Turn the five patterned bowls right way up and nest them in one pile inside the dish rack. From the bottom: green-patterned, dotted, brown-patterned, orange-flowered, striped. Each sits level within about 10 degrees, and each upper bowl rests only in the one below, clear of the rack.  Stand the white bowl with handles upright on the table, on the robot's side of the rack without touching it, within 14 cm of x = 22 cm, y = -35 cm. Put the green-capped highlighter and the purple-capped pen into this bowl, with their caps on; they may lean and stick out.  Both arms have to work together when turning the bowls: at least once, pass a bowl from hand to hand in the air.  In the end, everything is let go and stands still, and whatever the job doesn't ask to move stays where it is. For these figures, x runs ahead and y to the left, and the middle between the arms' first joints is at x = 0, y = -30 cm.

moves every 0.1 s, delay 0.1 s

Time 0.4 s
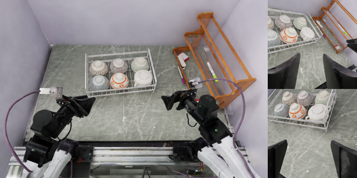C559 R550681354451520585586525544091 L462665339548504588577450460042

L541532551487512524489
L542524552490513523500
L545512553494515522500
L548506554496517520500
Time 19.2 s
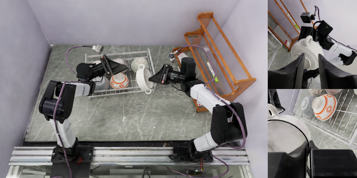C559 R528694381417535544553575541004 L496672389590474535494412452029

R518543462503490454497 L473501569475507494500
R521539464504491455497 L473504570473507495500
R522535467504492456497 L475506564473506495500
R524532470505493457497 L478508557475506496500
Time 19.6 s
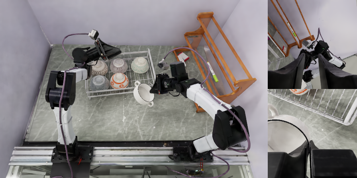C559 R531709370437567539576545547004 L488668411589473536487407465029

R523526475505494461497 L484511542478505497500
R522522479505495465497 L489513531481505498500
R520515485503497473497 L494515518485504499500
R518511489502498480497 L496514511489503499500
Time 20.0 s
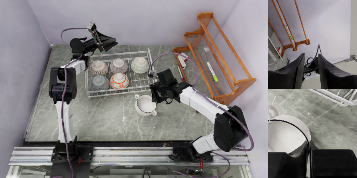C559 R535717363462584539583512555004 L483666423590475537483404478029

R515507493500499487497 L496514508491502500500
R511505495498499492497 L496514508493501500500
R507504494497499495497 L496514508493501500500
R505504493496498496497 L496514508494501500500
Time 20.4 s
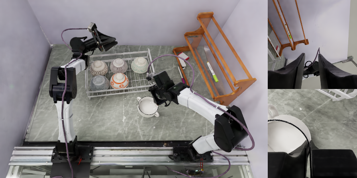C559 R538719362472586542584501554004 L483666423590476537482403482029

R504504493496498497497 L496513507494501500500
R503504493496498497497 L497509505496501500500
R502503493497498498497 L499503501
R501501495498498499497 L501497499
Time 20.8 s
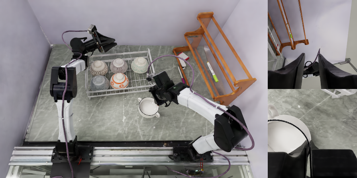C559 R539719361474587541584500555004 L482670425590479537482402488029

R499499498 L501496498
L501497499
R498498501 L501497499
R498498501 L501497499
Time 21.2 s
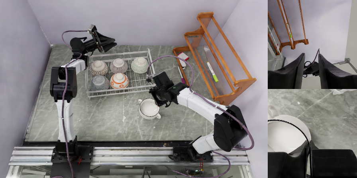C559 R540720360475588539583499556004 L482670425590479537482402488029

R498499501 L501498499
L501498499
L501499499
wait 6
R499504500
R499508501
R499517501
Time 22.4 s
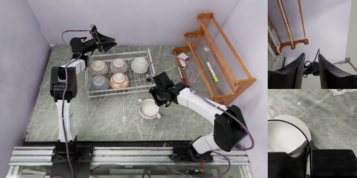C559 R539720361474588539583499556004 L482670425590478537482403487029

R501526499
R502532497
R504528494497500498497
R503524496
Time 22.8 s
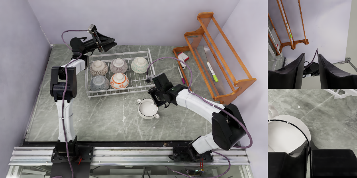C559 R538724361473588540583500556004 L482670425590478537482403487029

R502520497
R503520496
R505522494
R505519494
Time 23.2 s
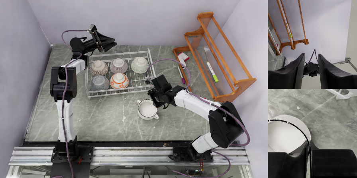C559 R538727362473587541583500556004 L482670425590478537482403487029

R505518494
R505518494
R505518494
R505518493
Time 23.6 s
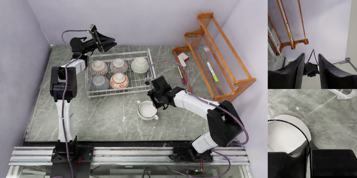C559 R538729362473587541583500556004 L482670425590478537482403487029

R505516493
R506514493
R506513493
R506513492
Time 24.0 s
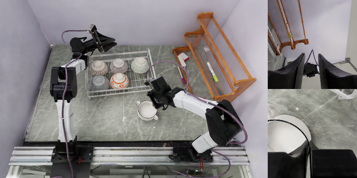C559 R538730362473587541583500556004 L482670425590478537482403487029

R506513492
R507513492
R506511492498500498497
R504506496
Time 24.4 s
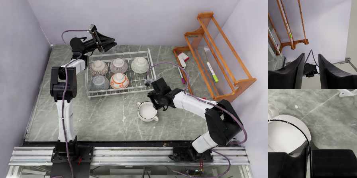C559 R539732361473588540583500556004 L482670425590478537482403487029

R502503498
R502503498
R502502498
R503502498
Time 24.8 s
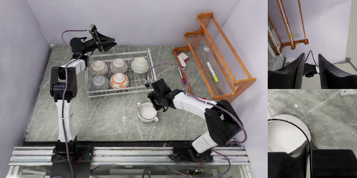C559 R539733361473588540583500556004 L482670425590478537482403487029

R503502498
R503502498
R503502498
R503502498
R502502498
R502501498
R502501498499500499540
R502501498499500499540
R502501498499500499540
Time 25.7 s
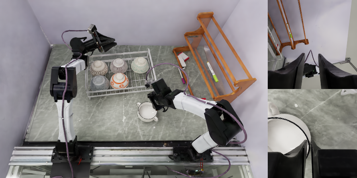C559 R539734361473588540583500556025 L482670425590478537482403487029

R500498500500500500529
R500498501500500500525
R500498501500500500514
R500498501
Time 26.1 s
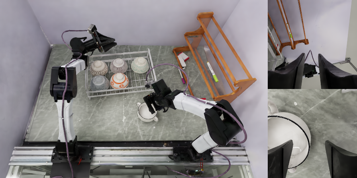C559 R539734360473588539583500556069 L482670425590478537482403487029

R500498501
R499498501
R499494502
R499490501
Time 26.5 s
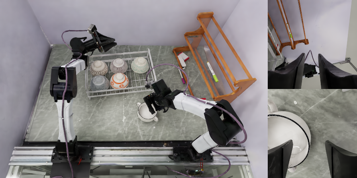C559 R539734360474588539583500556069 L482670425590478537482403487029

R500479501
R499467502
R493455510504502502500
R489451516505505502500
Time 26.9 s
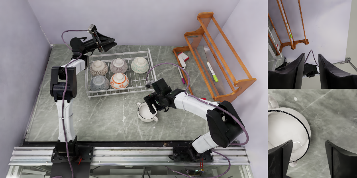C559 R540730359475589538583500556069 L482670425590478537482403487029

R481454527506509501500
R476458537507514500500
R472464548509519500500
R471470555509522500500
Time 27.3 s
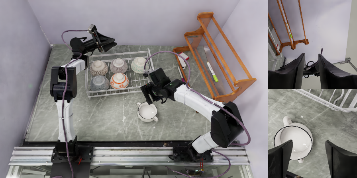C559 R532715368473585546585499552069 L482670425590478537482403487029

R476475560510525500500
R479476566511527501500
R486480571512529503500
R492484575512530504500
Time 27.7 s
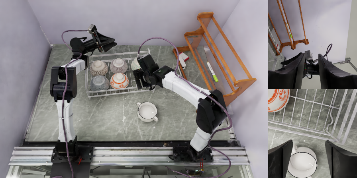C559 R522707387482580558594496535069 L482670425590478537482403487029

R499488578512529505500
R503489582512528505500
R509491581513526504500
R510492577513524504500
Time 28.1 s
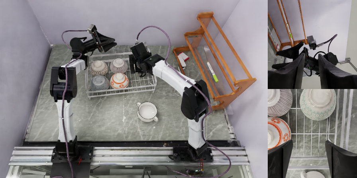C559 R517704409492572569599498513069 L482670425590478537482403487029

R511495558511519502500
R510495543509515502500
R511496525506511501500
R510495516504509501500
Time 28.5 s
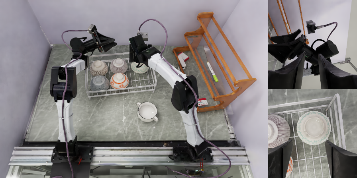C559 R517703425500566575600500499069 L482670425590478537482403487029

R511495511503507500500
R511497511503507500500
R510499510503506500500
R510499510503506500500
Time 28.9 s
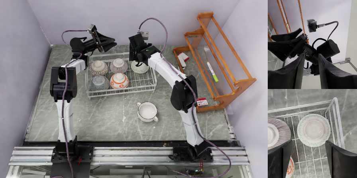C559 R517702426502565576600501497069 L482670425590478537482403487029

R509499509502505500500
R506498507502504500500
R501497504
R499498501
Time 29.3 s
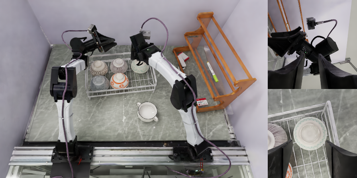C559 R520703429506564577600500492069 L482670425590478537482403487029

R497499500
R497500499
R497500499
R498501499
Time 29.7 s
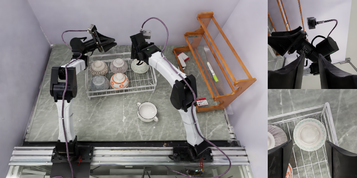C559 R520702429506563577600500491069 L482670425590478537482403487029

hold
R500504501
R501507503
R501515508
R500521510
R499520510
R501520510
R501518509
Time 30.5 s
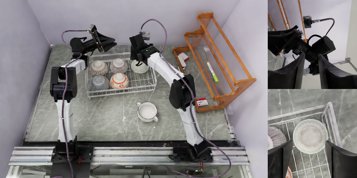C559 R519706431507564577600500491069 L482670425590478537482403487029

R501517508
R501517506
R501518504
R502519503
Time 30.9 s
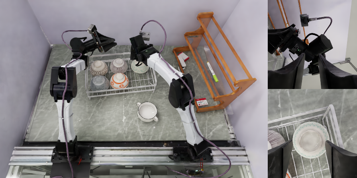C559 R519709433507562578600501490069 L482670425590478537482403487029

R502520502
R502519501
R502518501
R501516501
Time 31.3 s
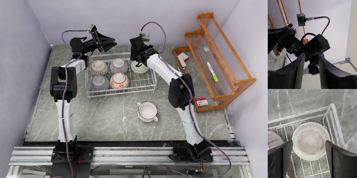C559 R519711434507562578599501490069 L482670425590478537482403487029

R502514501
R502513500498498499500
R502513499498498499500
R502512499498498499500
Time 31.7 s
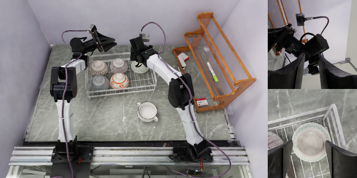C559 R519712434507562578599502490069 L482670425590478537482403487029

R502512499498498499500
R502510499498498499500
R501506500
R499502500
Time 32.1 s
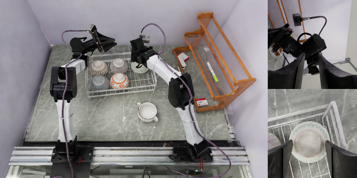C559 R520714434507563577600500491069 L482670425590478537482403487029

R498501500
R498500499
hold
hold
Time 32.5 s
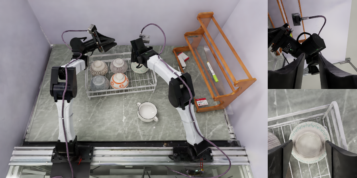C559 R520715434506563577600500492069 L482670425590478537482403487029

hold
hold
hold
R499499499500500500460 L500499500500500500535
R500499500500500500460 L500499500500500500535
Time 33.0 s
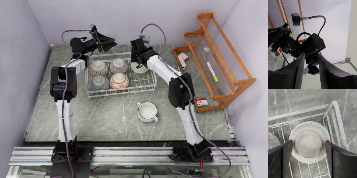C559 R520715434506563577600500492063 L482670425590478537482403487034

R500499500500500500460 L500499500500500500525
R500499500500500500460
R500499499500500500460
R500499500500500500460
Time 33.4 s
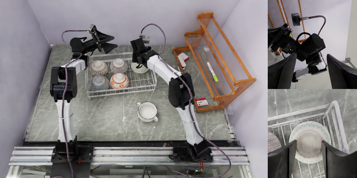C559 R520715434506563577600501492052 L482670425590478537482403487064

hold
R499495499
R498491497
R496481493
R495471490
R493458484
R489445480
R486431476505501502490
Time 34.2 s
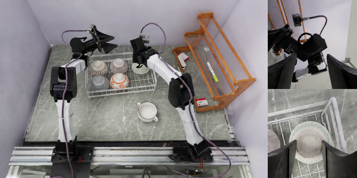C559 R520714431507567574600498493052 L482670425590478537482403487064

R488420473509501503490
R491410471512503506490
R494398472516504509490
R498398476517505519490
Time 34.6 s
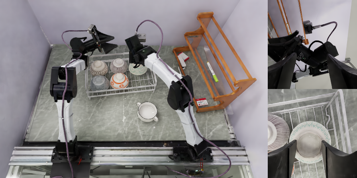C559 R515704424505568574600497496052 L482670425590478537482402487064

R502405479516506528490
R507425487513505537490
R504440496512503543490
R503450505512502547490
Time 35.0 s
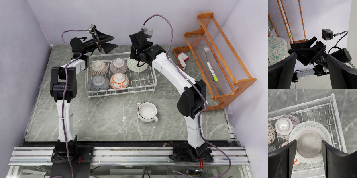C559 R515686415495562578598516493052 L482670425590478537482402487064

R502451509512502550490
R497445508513501552490
R493436506515500553490
R491427506517499554490 L503500499
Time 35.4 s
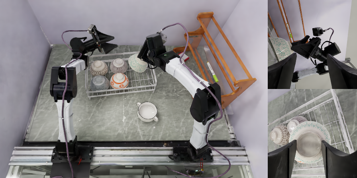C559 R521688415479558578586549486052 L482670425590478537482402487064

R493423505518499555490 L505500499
R495423505519499555490 L511500498
R497423503519499554490 L518501497
R498422502519498553490 L524502495501500500500
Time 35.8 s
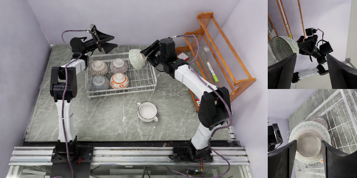C559 R522684416462543582558580485052 L482670426590478538482403487064

R499419500519498553490 L527503494
R500418498520498549490 L526505495
R501418496520498545490 L524505497
R501420495520498536490 L523505497
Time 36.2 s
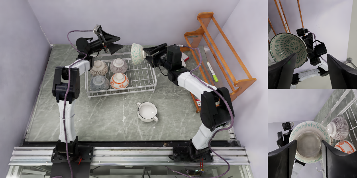C559 R523680417454524585522596485052 L490669424590477537481403486064

R501425494519497529490 L522505497500498500500
R502434494517498521490 L518505497
R502444494515498515490 L514504498
R502452494513498511490 L508503499
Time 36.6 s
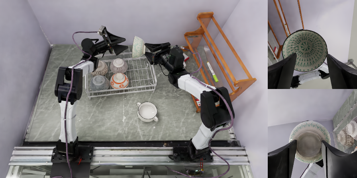C559 R523672418451509587502600491052 L497670423590477537481403485064

R502456494512498509490 L504503500
R502458494512498508490 L502503499
R502461494511499507490 L502504499
R502465494510499505490 L502503498
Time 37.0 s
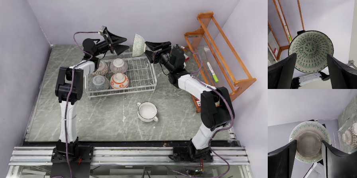C559 R522669417450504586497600494052 L498670423589477539482403485064

R502472495508500504490 L502503498
R501483497505500502490 L502503498
R501495501 L502502498
R500504503 L502502498
